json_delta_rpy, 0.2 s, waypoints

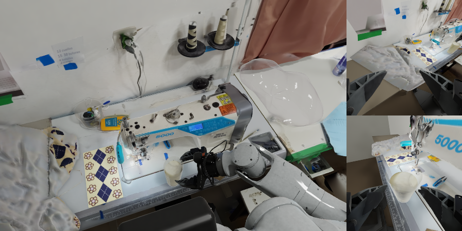R 317 -120 107, 38 73 -57, 88 -47 0, 79. L 260 509 268, 71 -40 -59, -50 -86 -2, 79. Camera -2 9 892, 57 -18 -80, -31 -95 0

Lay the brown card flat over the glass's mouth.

{"right": {"position": {"x": -5.8, "y": -11.0, "z": 8.0}, "rotation": {"roll": -0.2, "pitch": 0.0, "yaw": 0.0}}}
